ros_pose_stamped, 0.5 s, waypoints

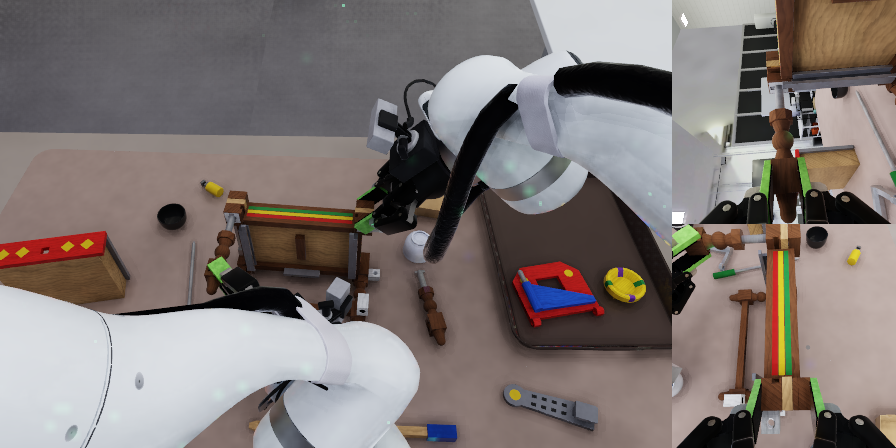R 505 -82 157, 4 64 -77, 100 -7 0, 45. L 396 118 150, 75 66 -1, -2 0 -100, 25. Camera 12 -52 743, 63 2 -78, 3 -100 0
right_pose: {position: {x: 0.5049, y: -0.0815, z: 0.1572}, orientation: {x: -0.688, y: -0.641, z: -0.249, w: 0.233}}
right_gripper: {position: 0.0453}
left_pose: {position: {x: 0.3955, y: 0.1176, z: 0.1501}, orientation: {x: -0.648, y: 0.296, z: -0.285, w: 0.641}}
left_gripper: {position: 0.0247}

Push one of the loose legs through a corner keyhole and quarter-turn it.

right_pose: {position: {x: 0.5049, y: -0.0815, z: 0.1572}, orientation: {x: -0.688, y: -0.640, z: -0.250, w: 0.233}}
right_gripper: {position: 0.0051}
left_pose: {position: {x: 0.4096, y: 0.1166, z: 0.1493}, orientation: {x: -0.648, y: 0.296, z: -0.286, w: 0.641}}
left_gripper: {position: 0.0000}
